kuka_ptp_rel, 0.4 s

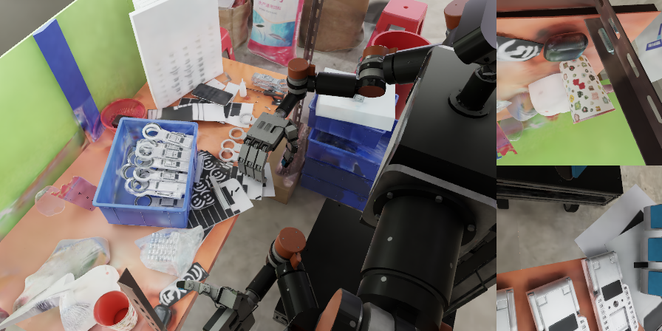R joints 149 -91 -117 -30 -69 -73 92, 394 -79 23, -17 7 -98, -60 -80 5, 67, tips -100 -54 143, -118 -139 144, -89 -152 141, -62 -169 138. L joints -96 -87 -40 89 95 -130 31, 386 485 148, 94 2 -33, -13 95 -30, 144, tips -105 35 147, -157 205 127, -127 222 126, -95 234 127. Camera 128 617 1039, 28 -53 -80, -88 -47 0

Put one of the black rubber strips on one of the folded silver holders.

R: PTP_REL {A1 -0.49, A2 0.53, A3 0.16, A4 -2.59, A5 -0.86, A6 0.39, A7 2.24}
R: GRIP(69.8)
